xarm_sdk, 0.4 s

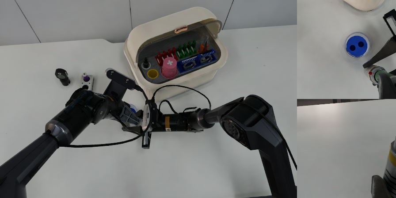R 317 83 81, 17 95 -27, 98 -18 -1, 29. L 319 87 207, 35 -25 -90, -60 -80 -1, 16. Camera 9 43 896, 43 -5 -90, -11 -99 0
right.set_servo_cartesian([317.1, 82.9, 81.3, -178.5, -74.6, 78.3])
right.set_gripper_position(247)
left.set_servo_cartesian([318.7, 86.8, 206.6, -179.2, -25.3, -36.9])
left.set_gripper_position(135)

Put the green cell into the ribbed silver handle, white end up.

right.set_servo_cartesian([317.1, 83.0, 81.4, -178.4, -74.8, 78.3])
right.set_gripper_position(160)
left.set_servo_cartesian([317.1, 86.2, 201.7, -179.6, -24.3, -36.9])
left.set_gripper_position(90)
